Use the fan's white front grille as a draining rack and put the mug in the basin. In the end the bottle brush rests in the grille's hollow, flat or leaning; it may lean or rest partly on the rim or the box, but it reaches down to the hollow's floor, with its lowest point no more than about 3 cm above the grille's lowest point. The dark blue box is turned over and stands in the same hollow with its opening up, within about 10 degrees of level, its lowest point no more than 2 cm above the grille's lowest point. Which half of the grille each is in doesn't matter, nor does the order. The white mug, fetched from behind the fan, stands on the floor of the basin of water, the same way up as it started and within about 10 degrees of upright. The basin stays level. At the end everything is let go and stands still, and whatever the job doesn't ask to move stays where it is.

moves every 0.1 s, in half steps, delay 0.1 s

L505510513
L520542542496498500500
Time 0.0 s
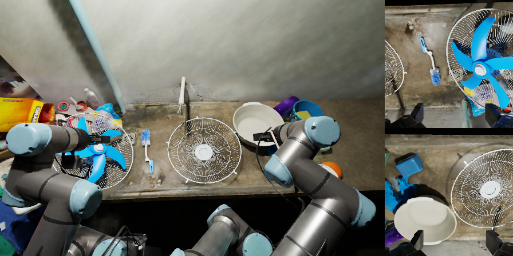C557 R573661349496588547400497497087 L406657344499587549400500499088

L540592585490498499500
L561654627484496498500
L579718655480496498500
L567688626484496498500
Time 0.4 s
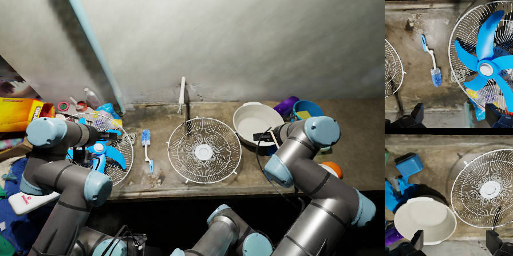C557 R573661349496588547400497497087 L410667353499589546400500498088

L574732624480494498500
L552676584486496499500
L558720582482494498500
L559758570480494498500
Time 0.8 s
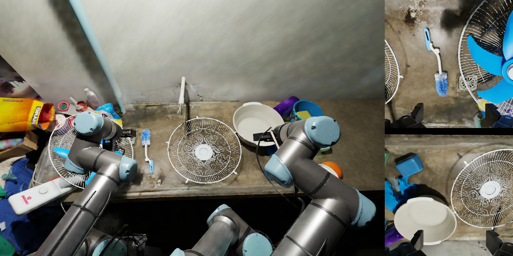C557 R573661349496588547400497497087 L418692369499592539400500496088

L547714551484496498500
L546736537482494500500
L539734516482494500500
L532722503482494500500
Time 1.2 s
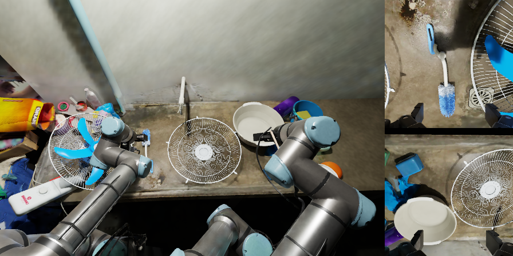C557 R573661349496588547400497497087 L424719376499595533400501494088

L525684495486496501500
L515626491490498501500
L509576493
L505540494
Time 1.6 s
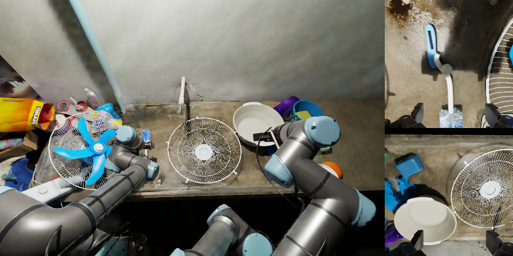C557 R573661349496588547400497497087 L427742376498596527400500492088

L502520498
L502508498
hold
hold
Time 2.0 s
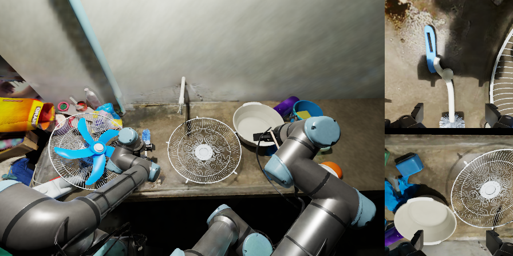C557 R573661349496588547400497497087 L428745376497597526400499492088

R506506503500502500500
R525526511496510502500
R552556521491524505500
R583596533487540509500
R612634542483554510500
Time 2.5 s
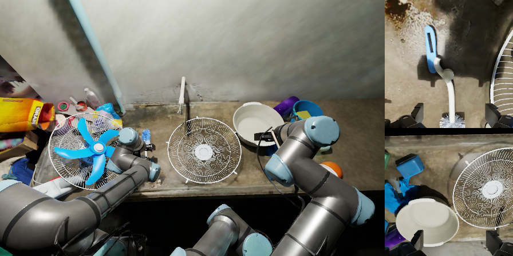C557 R575664350498589545400497501087 L428746376497597525400499492088

R632672544479568512500
R645704539477580512500
R612666528481564510500
R611682517481572508500
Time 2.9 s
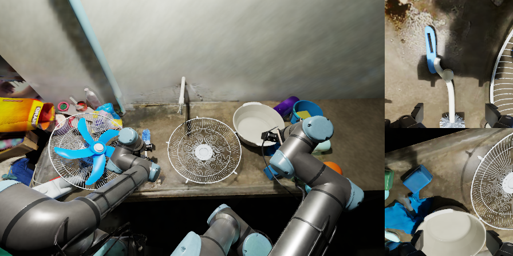C557 R590683355504593538404493528087 L428745376497597525400499492088

R606694507483576506500
R607716495483586504500
R601728480484592502500
R588726467484592500500
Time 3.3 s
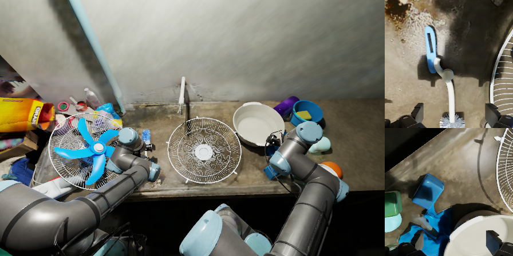C557 R604706357512595528418493557087 L428745376497597525400499492088

R571708457486586499500
R553682451488578497500
R539646454492564497500
R524606462494548497500
